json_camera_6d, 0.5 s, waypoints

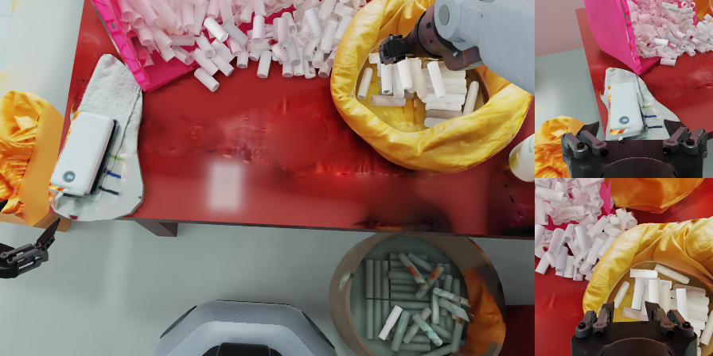R 218 -206 827, -6 -7 100, 98 -18 5, 45. L -373 53 774, 25 -61 75, 95 32 -6, 90. Camera 907, 0 -26 -97
{"right": {"position": [0.218, -0.206, 0.827], "rotation": [-0.175, -0.981, -0.081, 0.983, -0.179, 0.047], "gripper": 0.045}, "left": {"position": [-0.373, 0.053, 0.774], "rotation": [0.206, -0.727, -0.655, 0.946, 0.318, -0.056], "gripper": 0.090}}

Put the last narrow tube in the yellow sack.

{"done": true}
